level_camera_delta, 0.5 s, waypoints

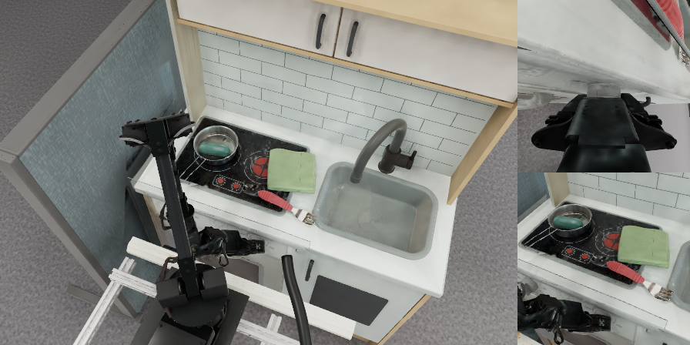R -10 855 391, 72 64 27, 69 -67 -25, 41. Camera 859, 0 82 57, 100 0 0

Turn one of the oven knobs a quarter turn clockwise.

R506501497520504555489
